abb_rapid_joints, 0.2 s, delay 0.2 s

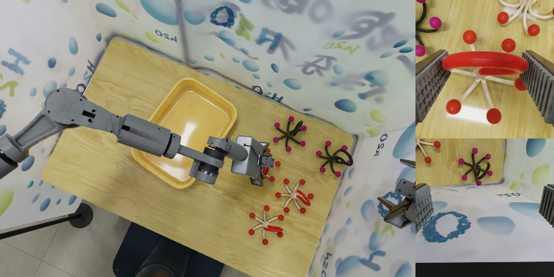R joints 37 106 37 98 -97 -70 35, 474 -384 394, 31 2 -95, 95 -3 30, 81. L joints 2 102 4 -60 -86 38 -12, 433 -169 138, 11 -49 -87, -98 -21 0, 59. Camera 316 -22 969, 15 6 -99, 39 -92 0
T_ROB_R: MoveAbsJ [36.8,105.9,37.4,97.6,-96.8,-69.5,35.2], vmax, fine, tool0;
T_ROB_R: g_MoveTo 80.6;
T_ROB_L: MoveAbsJ [1.9,102.0,3.7,-59.7,-85.6,37.8,-11.7], vmax, fine, tool0;
T_ROB_L: g_MoveTo 58.8;

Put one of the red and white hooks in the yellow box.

T_ROB_L: MoveAbsJ [-0.5,100.4,2.5,-62.7,-85.5,39.7,-13.9], vmax, fine, tool0;
T_ROB_L: g_MoveTo 17.9;
